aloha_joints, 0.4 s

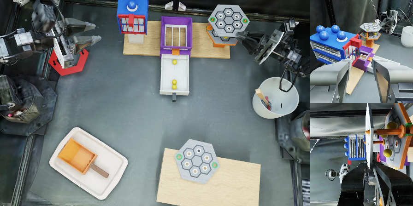R joints -69 8 66 -43 -80 100, 258 -202 147, 44 90 0, 0 0 -100, 4. L joints 30 -55 61 9 8 -9, 151 214 270, 49 -83 -27, -86 -51 0, 29. Camera -225 24 916, 29 2 -96, 10 -99 1
[0.519, -0.957, 1.072, 0.150, 0.141, -0.153, 0.45, -1.196, 0.143, 1.155, -0.748, -1.396, 1.753, 0.06]

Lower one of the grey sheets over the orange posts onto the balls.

[0.519, -0.957, 1.072, 0.150, 0.141, -0.153, 0.46, -1.192, 0.155, 1.153, -0.746, -1.401, 1.745, 0.00]
